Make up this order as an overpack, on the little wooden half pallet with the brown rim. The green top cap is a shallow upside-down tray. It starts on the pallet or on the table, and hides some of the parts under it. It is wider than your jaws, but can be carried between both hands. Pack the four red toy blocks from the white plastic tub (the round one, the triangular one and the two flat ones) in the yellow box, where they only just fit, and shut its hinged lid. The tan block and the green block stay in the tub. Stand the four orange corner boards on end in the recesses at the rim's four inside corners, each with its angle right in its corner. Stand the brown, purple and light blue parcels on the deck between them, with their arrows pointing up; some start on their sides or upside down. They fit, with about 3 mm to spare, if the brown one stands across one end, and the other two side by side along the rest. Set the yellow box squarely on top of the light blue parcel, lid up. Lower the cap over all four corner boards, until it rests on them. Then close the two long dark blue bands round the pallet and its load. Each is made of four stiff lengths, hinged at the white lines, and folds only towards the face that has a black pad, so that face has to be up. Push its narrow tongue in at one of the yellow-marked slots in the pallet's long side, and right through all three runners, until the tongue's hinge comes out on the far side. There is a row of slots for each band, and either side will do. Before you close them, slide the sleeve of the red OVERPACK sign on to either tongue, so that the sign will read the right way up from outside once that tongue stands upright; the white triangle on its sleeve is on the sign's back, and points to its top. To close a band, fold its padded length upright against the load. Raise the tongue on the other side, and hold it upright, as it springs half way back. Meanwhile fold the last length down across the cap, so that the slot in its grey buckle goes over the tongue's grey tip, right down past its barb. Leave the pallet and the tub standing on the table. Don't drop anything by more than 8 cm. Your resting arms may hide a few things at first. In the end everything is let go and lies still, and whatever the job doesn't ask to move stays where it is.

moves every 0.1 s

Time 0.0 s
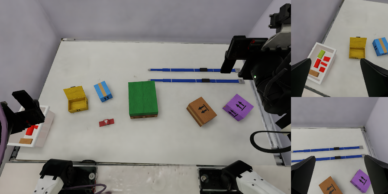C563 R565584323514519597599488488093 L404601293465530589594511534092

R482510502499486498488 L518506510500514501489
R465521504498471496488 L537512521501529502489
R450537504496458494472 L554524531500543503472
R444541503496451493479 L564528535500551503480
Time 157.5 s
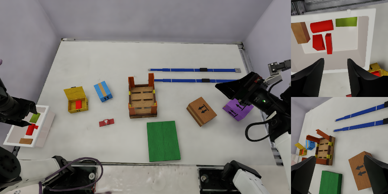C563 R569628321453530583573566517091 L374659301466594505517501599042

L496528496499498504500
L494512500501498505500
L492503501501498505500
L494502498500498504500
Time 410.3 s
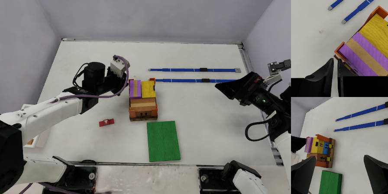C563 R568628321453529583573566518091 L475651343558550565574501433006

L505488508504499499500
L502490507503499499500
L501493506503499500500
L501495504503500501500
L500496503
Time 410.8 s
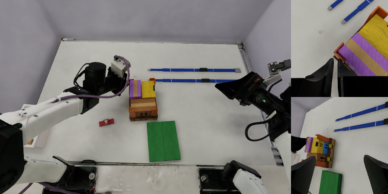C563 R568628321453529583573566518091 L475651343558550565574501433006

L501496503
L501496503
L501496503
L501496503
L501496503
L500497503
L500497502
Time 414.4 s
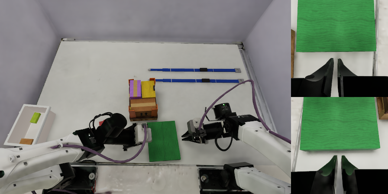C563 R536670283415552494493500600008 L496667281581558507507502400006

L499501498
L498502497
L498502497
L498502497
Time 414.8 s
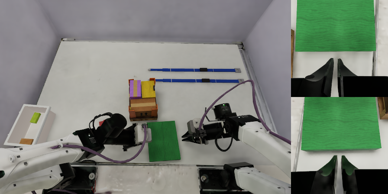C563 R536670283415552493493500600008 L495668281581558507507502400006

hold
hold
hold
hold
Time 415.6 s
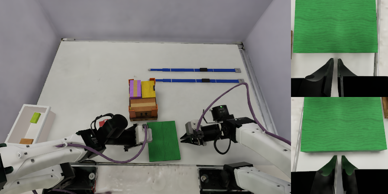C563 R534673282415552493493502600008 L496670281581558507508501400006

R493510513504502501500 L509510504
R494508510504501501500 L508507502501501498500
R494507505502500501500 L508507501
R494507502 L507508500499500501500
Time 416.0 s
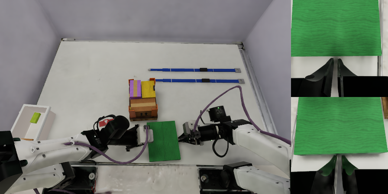C563 R533676282415552494493501600008 L498673281582557507507502400006

R494506501500500500500 L506509500
R495505502 L504508501
R497503504 L504505503
R498503505 L504503504
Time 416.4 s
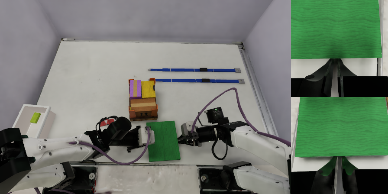C563 R532677281415552493493502600008 L499675281581558506507501400006

R499502505 L503502504
R499501505 L502502503
R499501505 L502502503
R499501505 L501502503
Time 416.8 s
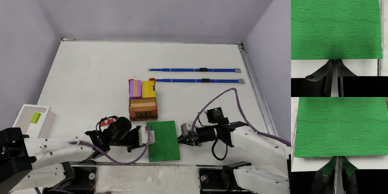C563 R532677282415552493493502600008 L499675281581558506507501400006

R499501504 L502502503
R499500503 L502500503
R500500502 L502499502
L502497502
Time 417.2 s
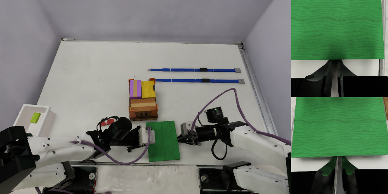C563 R531677283415552494493501600008 L499676281581558506507501400006

L502497502
L502497502
L502497502
L502497502
L502497502
L502497502
L502497502
L502497501
L502497501
L502497501
L502497502
L502498501
L502498501
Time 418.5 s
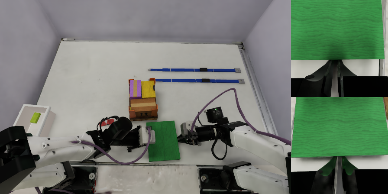C563 R531677283415552494493501600008 L499676281581559506507500400006

L502498501
L502498501
R493492497500497506500 L508491500501503496500
R487484495499496511500 L514484499502505493500
R487483495499495511500 L517482499502506491500
R486482495499495512500 L519480498502506490500
R486481495500495512500 L521478498502507489500
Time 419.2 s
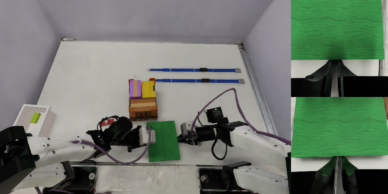C563 R531677283415552494493500600008 L499676281581559506507500400006

R485481495500495513500 L523476498502508488500
R484480495500495513500 L525474497503509487500
R484479495500494513500 L526472498503509486500
R484479495500494513500 L526472498503509486500
R484479495500494513500 L526472498503509486500
R484479495500495513500 L526472498503509486500
R484479495500494513500 L526472498503509486500
R484479495500494513500 L526472498503508486500
R484479495500494513500 L526472498503509486500
R484479495500495513500 L526472498503509486500
R484479495500494513500 L526472498503509486500
R485477494498495511500 L520476495501508490500
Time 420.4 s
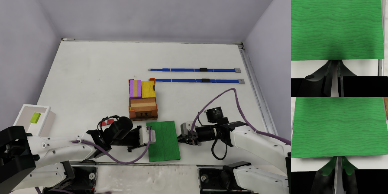C563 R531677283415552494493501600008 L499676281580559505507499400006

R487475493495496509500 L514480492499507493500
R488458490493496509500 L510466491498507495500
R490441489493496509500 L507452490497506496500
R490423491495497510500 L505433491498506496500
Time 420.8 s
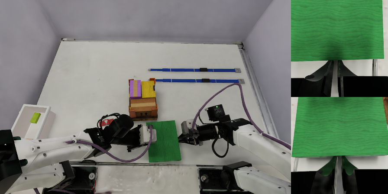C563 R531670282415552492492503600008 L499670280579561503506497400006

R491415489496497510500 L504424491499505495500
R490412489496497511500 L503422492499507495500
R489411490496497512500 L502423493500508495500
R481416502495496513500 L498430503499510496500
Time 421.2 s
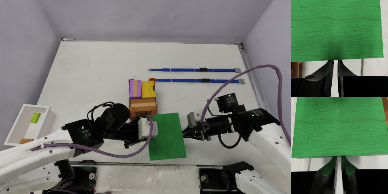C563 R531648283415552493492501600008 L499648281580560503505498400006

R473421514494495515500 L495437510498512497500
R463437536496495518500 L488454526496512498500
R455453551497494520500 L484471534494513499500
R452468555496493521500 L482488540492512499500
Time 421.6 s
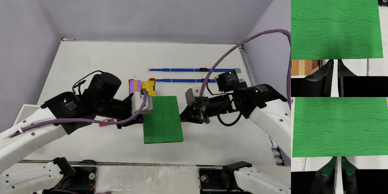C563 R526637296413549492493504600008 L493632295579561503506497400006

R451471556497493521500 L482496542491512499500
R455468546499493521500 L487496537493510497500
R460468537500493519500 L492495533494508496500
R469468519501493518500 L501496512495509495500
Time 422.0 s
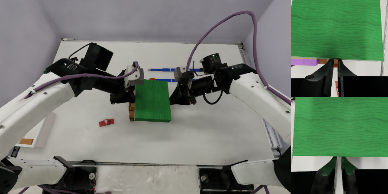C563 R519639313411545490493508599008 L486631313577564503508494401006

R475467506502493516500 L507497497495509494500
R479467496502493516500 L511498486495510493500
R480467494502493515500 L512499483495509493500
R480467494503493515500 L512498485495509493500
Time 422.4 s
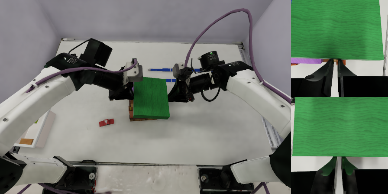C563 R518639314410543490494509599008 L486631315576565502507494400006

R480468494503493515500 L512498486495508492500
R481468494503492514500 L512498486495508492500
R481468493503492514500 L513498487495508492500
R481468493503492514500 L513498487495508492500
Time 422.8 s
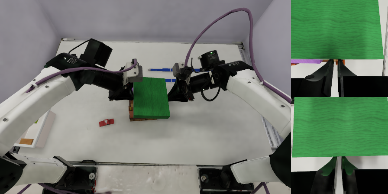C563 R518638315410543491494509599008 L485631314576565501507494400006

R481469492502492514500 L513497487496508492500
R481470492502492514500 L513497488496507492500
R481470492502492514500 L513497488496507492500
R479472504502492515500 L509502496495508493500
R476475515502493516500 L506506505494508493500
R476475514502493516500 L506506504494508493500
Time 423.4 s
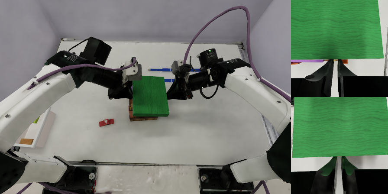C563 R516639318410542490493510599008 L484632317576566501507494400006

R477477515502493516500 L507508506493508493500
R478474514502493516500 L507506502494508493500
R477472517502493516500 L507504505494507492500
R479472511502493516500 L509503500494507492500
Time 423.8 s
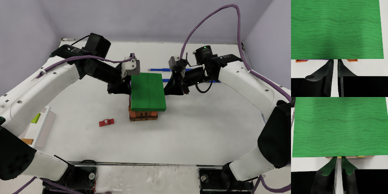C563 R515641324409541489493511599008 L482635323575567500507492401006

R480473507502493515500 L510503497494507492500
R481473505502494514500 L512501495494507492500
R481472506503494514500 L511500497494507491500
R481473505502494514500 L512500497494506491500
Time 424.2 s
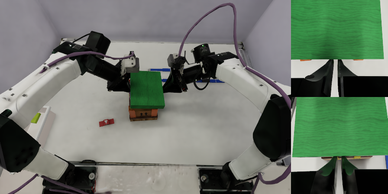C563 R514642327409540489493511599008 L481636326574567500507492401006

R481474505502494514500 L512501496494506491500
R481473505502494514500 L512501495494506491500
R481473505502494514500 L512500495494506491500
R482472502502494514500 L513499493494506491500
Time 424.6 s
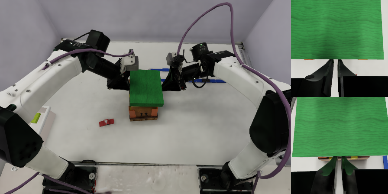C563 R513643329409540489493511599008 L481637328574568500508492401006

R483471499502494514500 L514499490494507491500
R484471497502494514500 L515498488494507491500
R484470497502494514500 L515498487494507491500
R484470497502494514500 L515498487494506491500
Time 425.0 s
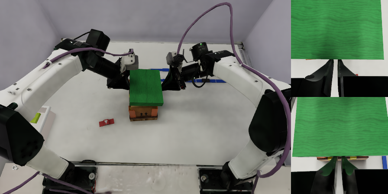C563 R513643330409539489493511599008 L481637329574568500508492401006

R484471497502494513500 L515499487494506491500
R484471497502494513500 L515499487494506491500
R484471497502494513500 L515499487494506491500
R484471496502494513500 L515499487494506491500
R484471496502494513500 L515499487494506491500
R484472496502494513500 L515499487494506491500
R482479493499493513500 L514505486492506490500
R480484490497493513500 L513511485490506490500
R479489488495492512500 L513515485489506490500
R479490486495492512500 L512518484489506490500
R479488485495492512500 L512517483489506491500
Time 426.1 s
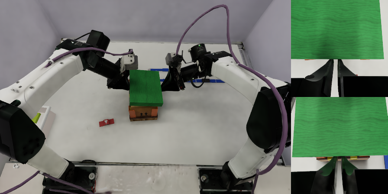C563 R512646330409539487492514599008 L480638329574567499508489401006

R480484483497492512500 L514514480491506491500
R481480481498493512500 L516509478492506491500
R482479479499493512500 L517508476493506491500
R483477479500493512500 L519504474493506491500
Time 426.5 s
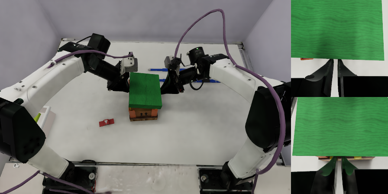C563 R512649327409539486492518598008 L480642328574567497508487401006

R483472480501493513500 L520500473494506491500
R483467484503494513500 L520497473494506491500
R482465487504494513500 L519495475495506491500
R482464488504493513500 L519495477495506491500
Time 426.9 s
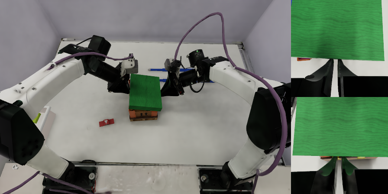C563 R512650326409539485492519598008 L480642327574567497508487401006

R482465488503493513500 L518497478495506491500
R482466488503493513500 L518499478494506491500
R482466488503493513500 L518499478494506491500
R482466488503493513500 L518498478494506491500
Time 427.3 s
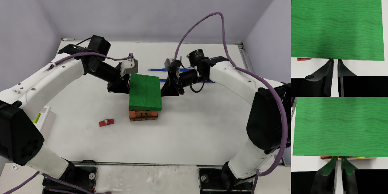C563 R512650326409539486492518598008 L480642327574567498508487401006

R482466488503493513500 L518498478494506491500
R483471492509494512500 L516503482500505494500
R484475495513495510500 L514507485504504497500
R484476496515496510500 L513508487506504498500
R484477496517496510500 L513507486508504499500
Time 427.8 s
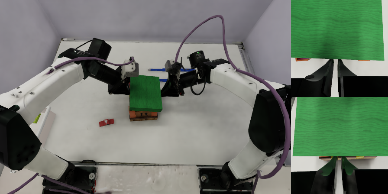C563 R513650326409539488493513599008 L480643326573568501508493401006

R484477496518496510500 L513507486509504498500
R484478494516496510500 L512508482507504497500
R484478493514495510500 L513506481505505497500
R485478491512495509500 L512506481502505496500
